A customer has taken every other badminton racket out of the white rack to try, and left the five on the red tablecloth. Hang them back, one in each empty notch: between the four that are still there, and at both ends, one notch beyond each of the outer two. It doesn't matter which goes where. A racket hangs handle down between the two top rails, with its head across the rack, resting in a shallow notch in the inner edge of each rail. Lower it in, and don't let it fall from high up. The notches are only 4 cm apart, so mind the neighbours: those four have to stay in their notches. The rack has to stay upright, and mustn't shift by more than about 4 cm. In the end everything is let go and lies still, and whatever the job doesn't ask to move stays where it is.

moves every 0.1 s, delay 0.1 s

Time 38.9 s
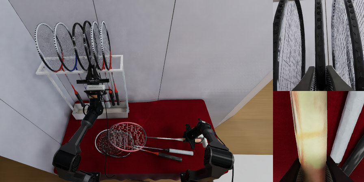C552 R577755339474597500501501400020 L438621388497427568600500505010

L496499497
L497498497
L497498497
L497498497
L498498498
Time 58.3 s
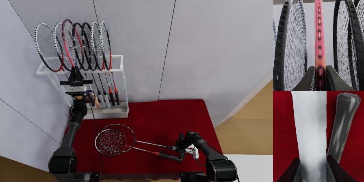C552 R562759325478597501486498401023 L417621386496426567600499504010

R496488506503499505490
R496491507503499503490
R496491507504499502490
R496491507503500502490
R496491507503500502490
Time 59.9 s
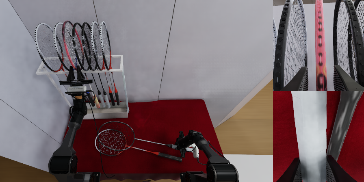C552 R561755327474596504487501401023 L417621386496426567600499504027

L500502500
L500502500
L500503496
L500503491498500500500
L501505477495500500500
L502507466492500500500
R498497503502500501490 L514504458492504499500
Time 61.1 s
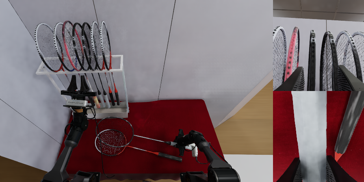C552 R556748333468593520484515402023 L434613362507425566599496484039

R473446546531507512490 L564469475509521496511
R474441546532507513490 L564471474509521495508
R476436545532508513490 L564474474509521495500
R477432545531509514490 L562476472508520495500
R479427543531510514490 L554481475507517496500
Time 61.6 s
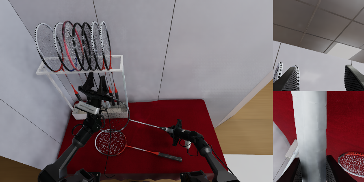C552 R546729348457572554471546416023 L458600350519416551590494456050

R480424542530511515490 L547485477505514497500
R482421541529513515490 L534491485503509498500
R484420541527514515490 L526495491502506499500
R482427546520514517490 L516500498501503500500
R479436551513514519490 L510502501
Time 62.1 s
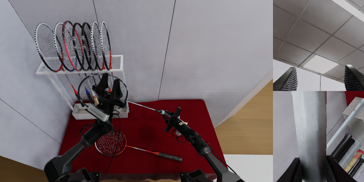C552 R536697367457533584449568447023 L473594341523412541581494441050

R472448546503507524490 L508503503
R468455539496501527490 L507503503
R464460525493493529490 L507503503
R460462513492487529490 L507503503
R458464501494481526490 L506503502
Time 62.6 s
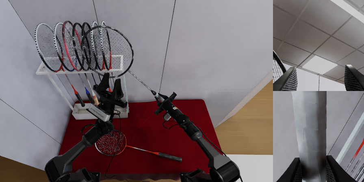C552 R523678381447519583429544445023 L474594341524412541581494441050

R458465494496478524490 L504501501
R461471487498478518490
R464476483500480513490
R474483485501485508490
R482489489501489505490
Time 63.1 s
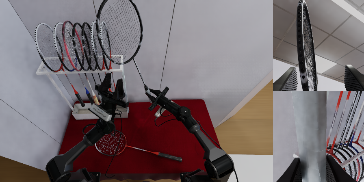C552 R510667378426506567436526427023 L475595341524412541580495441050

R490495495500494503490
R494498498500497502490
R497500500
R497500501
R498501500
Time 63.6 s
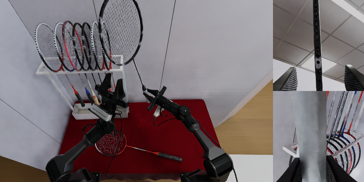C552 R507665376422503562440524424023 L475595341524412541580495441050

R498502501
hold
hold
hold
hold
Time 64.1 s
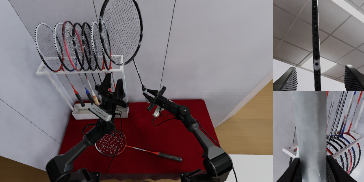C552 R507665376421503562440524423023 L475595341524412541580495441050

hold
L500495503
L501490505
L503481510499500499500
L506475514
L507475516498499501489
L507478517498499502489
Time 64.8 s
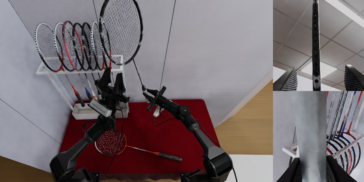C552 R507665376421503562440524423023 L476585343521410539580493440045

L506486515498499502483
L505491513498499502489
L503497509498499501466
L501500507498500501471
L500502505498500501486
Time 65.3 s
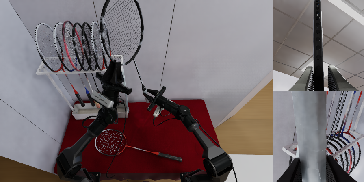C552 R507665376421502562441523423023 L477581346522411540581493441010

L501502505498500502491
L502502505498500502491
L501502505498500501491
L501502504
L501502503
L501502503
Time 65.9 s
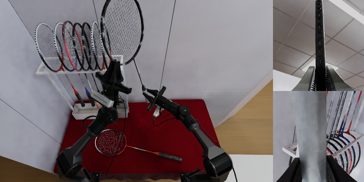C552 R507665376421503562441523423023 L477581346522411540581493441010

L501501503
L501501502
hold
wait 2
R500499499500500499537
R500499499500500499537
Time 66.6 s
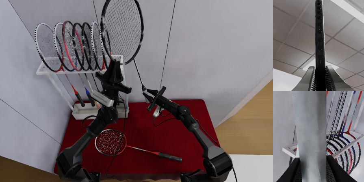C552 R506665376421503562441523423030 L477581347522412541581493441010

R500500500500500500530
R500501500500500500509 L497498497
L494496494503499499491
L494496494503499499491
L495496495
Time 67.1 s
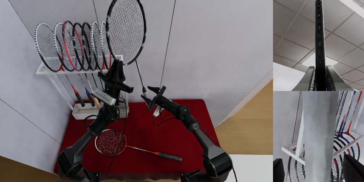C552 R506665376421503561441525423059 L479583349524413543581493441010

R506501495 L495496495
R512500490 L496497495
R526503476501499498500 L492496494
R537506465502497497500 L487494493502498500491
R521523458509488485495 L473489488503495501491
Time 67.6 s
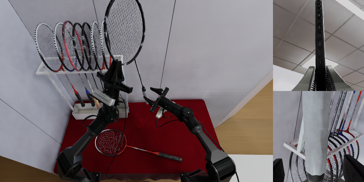C552 R514664370421502562441526424059 L477582348523412542581494442010

R500539456516480475495 L462484483504492501491
R485552456521474468495 L450481476505489502491
R482558457523471467500 L444479472505487503491
R485560458524470468500 L443481469505485503491
R489562460524469468500 L444483468504485503491
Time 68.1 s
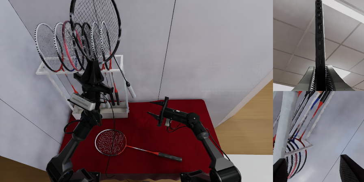C552 R512680353409520537483562424053 L455573337517408536590499456010

R493566462524468468500 L448486467504484503491
R497568463524468469500 L450487467504483502491
R501568462523466470494 L453489466504482502491
R504567463523465471494 L455490466503481501491
R509566465522464472500 L460490464504480501491
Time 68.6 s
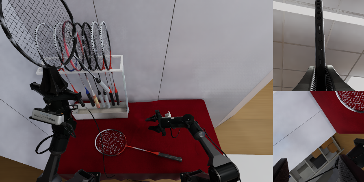C552 R512703340414550511540580455047 L431565320508405530598502480010

R513566466522463472500 L462490463504479500491
R518565468521462473500 L467489459506478499491
R522564470521462473500 L469487454508478498491
R526562473520461474500 L474482446512482497491
R528560476520460475500 L479478440516486496491
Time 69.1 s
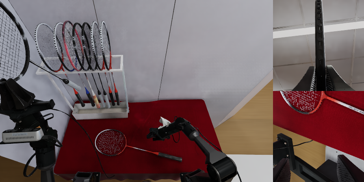C552 R518726329437577492576564510047 L415560302498402520599501513010

R531558480520460475500 L485479449516493496491
R533556483520460476500 L489482460516498496491
R535553486519459476500 L492488477512502497491
R537551489518458477500 L491494497506503498491
R537548492517458478500 L491498512
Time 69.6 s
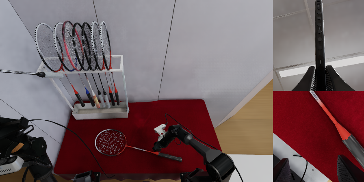C552 R529745322470595490570529566047 L413553279495400494598494520010

R538546494516458479500 L491499517498502498491
R534539496513463481500 L492499516498502498491
R530532498511468484500 L494499513498501498491
R522523499507477488500 L495499511
R516517499505483492500 L495500511498501498491
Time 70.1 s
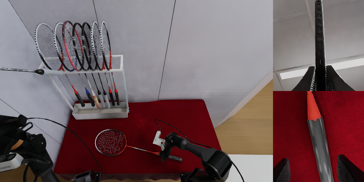C552 R541758321495600499534502594047 L412553281495400495598494519010

R509511499502490495500 L495500510
R506507499501494496500 L496500508
R505506498500497497500 L498500505
R504505498499498497500
R504505498
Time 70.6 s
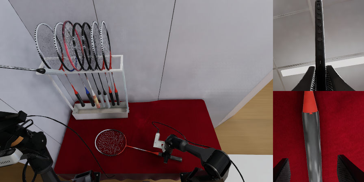C552 R542760321498600502528499596047 L411553283493400496598493518010

R504505498
R504504498
R503503498
R502502499
R500501499
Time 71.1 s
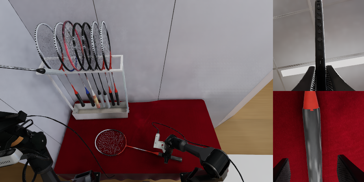C552 R543761320500600501526499596047 L411553283493400496598493518010

R500500500
hold
R500508500 L499499500
R499515501 L498499502501500500491
R499528501 L493499508503500500491
R499536502 L487500516505501499491
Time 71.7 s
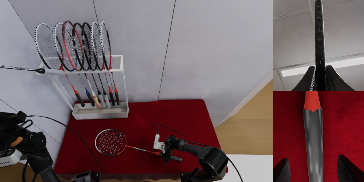C552 R543765320500600500525500597047 L410552283493400495598492519010

R499536502 L483504531504503499491
R499532503 L481508542502505500491
R499522503 L485511550499505502491
R500515503 L488512555496505503491
R500507502 L492514557493504504491
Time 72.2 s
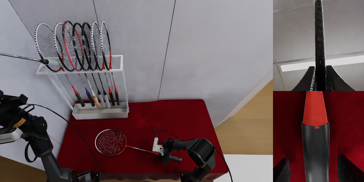C552 R542778320500600501524499597047 L404555301492400496599492512010

R501503501 L493515559492503504491
R501501501500501501460 L494519561491503504491
R501501501500501501460 L494522565490503503491
R501500501500501500468 L496527563490503503491
R501500500500501500477 L497530564491503503491
